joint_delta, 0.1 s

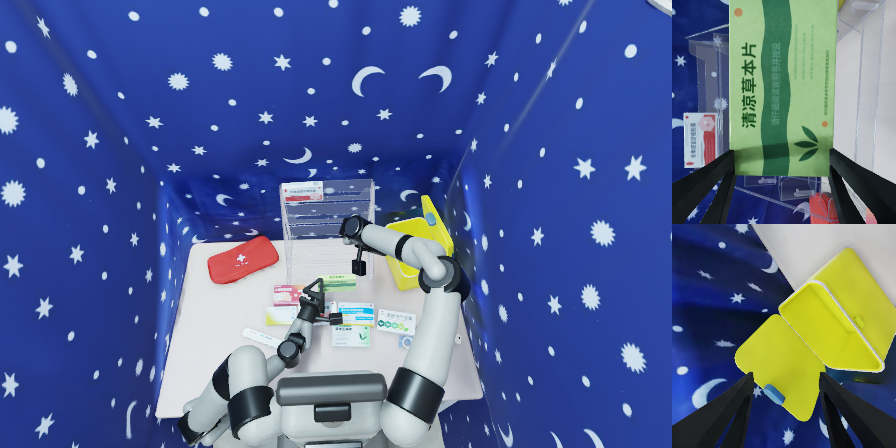R joints -98 24 -99 -81 -17 -6 -96, 454 -193 290, 1 -74 -68, 57 56 -60, 52. L joints 14 46 -45 -130 -74 27 5, 403 19 145, 91 -41 -11, -13 -3 -99, 68. Camera -122 0 1321, 55 -3 -84, -5 -100 0

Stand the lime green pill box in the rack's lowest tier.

R490464494521627622532501 L516495521493491481489495
